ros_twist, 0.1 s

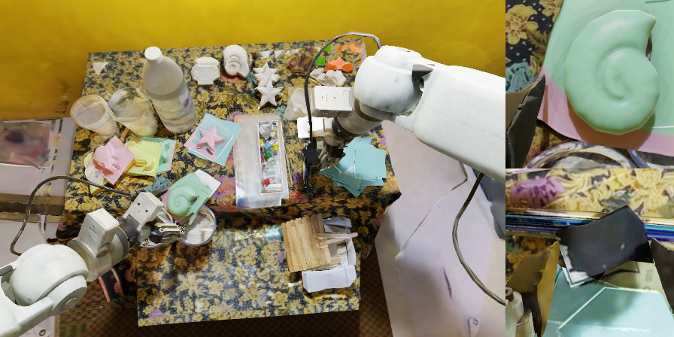R 584 -122 168, 6 20 -98, 100 -6 5, 53. L 496 188 148, 54 -48 -69, -69 -72 -4, 78. Camera 294 35 858, 36 -2 -93, -7 -100 0

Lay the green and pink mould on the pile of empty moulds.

right_twist: {linear: {x: 0.000, y: 0.000, z: 0.000}, angular: {x: 0.00, y: 0.00, z: 0.00}}
right_gripper: {position: 0.044}
left_twist: {linear: {x: 0.000, y: 0.000, z: 0.000}, angular: {x: 0.00, y: 0.00, z: 0.00}}
left_gripper: {position: 0.044}
